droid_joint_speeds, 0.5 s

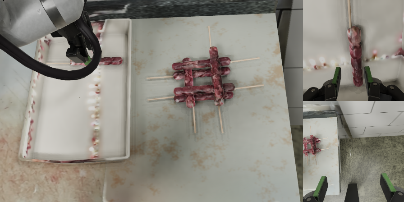R joints -3 -63 -8 -160 -3 126 -5, 350 -315 551, 48 1 -88, 0 -100 -1, 91. L joints -4 47 9 -111 -28 154 -57, 584 305 57, -1 -10 -99, 100 -6 0, 45. Camera -8 5 856, 48 14 -86, 6 -99 -12

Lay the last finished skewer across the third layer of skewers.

[0.00, 0.00, 0.00, 0.00, 0.00, 0.00, 0.00, 0.00, 0.01, 0.00, -0.01, 0.00, 0.01, 0.00, -0.01, 0.51]
